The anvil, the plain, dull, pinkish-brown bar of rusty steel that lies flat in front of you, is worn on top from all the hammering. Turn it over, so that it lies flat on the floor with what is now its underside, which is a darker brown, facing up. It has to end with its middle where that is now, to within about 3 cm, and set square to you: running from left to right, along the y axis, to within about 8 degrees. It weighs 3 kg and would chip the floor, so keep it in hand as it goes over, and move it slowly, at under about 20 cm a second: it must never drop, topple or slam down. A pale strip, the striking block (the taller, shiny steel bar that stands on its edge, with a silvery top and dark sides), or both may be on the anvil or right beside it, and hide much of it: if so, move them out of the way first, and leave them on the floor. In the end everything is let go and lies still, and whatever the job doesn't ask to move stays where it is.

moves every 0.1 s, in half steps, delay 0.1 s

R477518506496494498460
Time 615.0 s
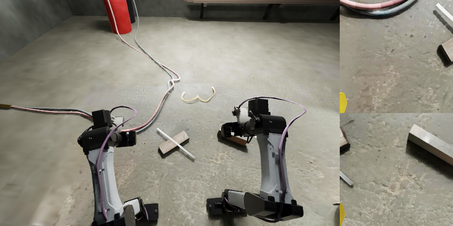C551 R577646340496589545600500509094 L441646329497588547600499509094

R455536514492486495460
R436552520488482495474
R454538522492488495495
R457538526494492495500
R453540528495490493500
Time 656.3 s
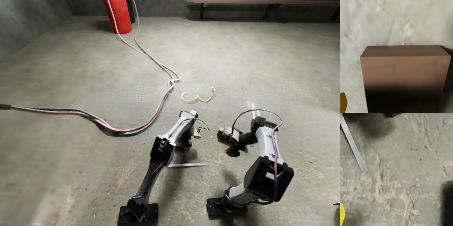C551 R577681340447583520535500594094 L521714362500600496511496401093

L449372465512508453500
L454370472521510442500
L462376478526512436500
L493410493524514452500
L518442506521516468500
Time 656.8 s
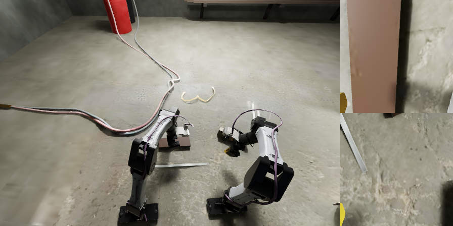C551 R577681340447583520535500594094 L503696353523597496515492401093

L535466509518516480500
L536476503513516485500
L530478503511512489500
L528476503513512489500
L522476504511510491500
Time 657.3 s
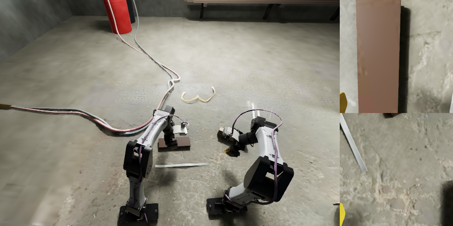C551 R577681340447583520535500594094 L504693353531595498511495401093

L514478503510506495500
L506482503506502497500
L502488502
hold
hold
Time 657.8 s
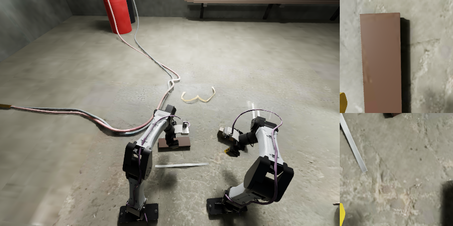C551 R577681340447583520535500594094 L506690353534594501507499400093

hold
hold
hold
hold
hold
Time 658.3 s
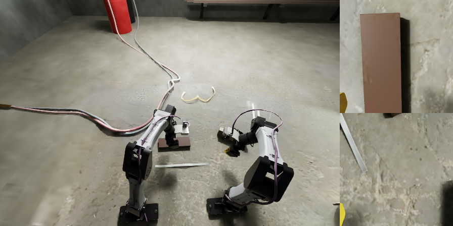C551 R577681340447583520535500594094 L506690353534594501507499400093

hold
hold
hold
hold
hold
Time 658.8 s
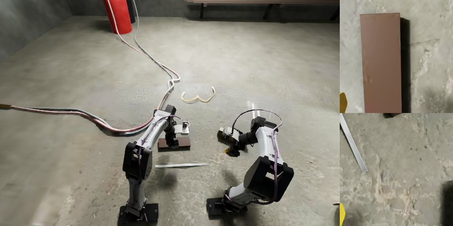C551 R577681340447583520535500594094 L506690353534594501507499400093

hold
hold
hold
hold
hold
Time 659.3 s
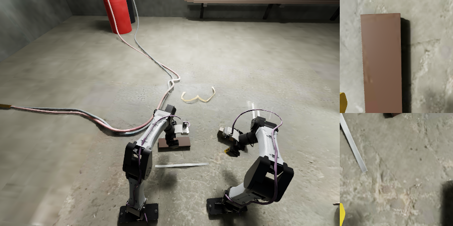C551 R577681340447583520535500594094 L506690354534594501507499400093

done
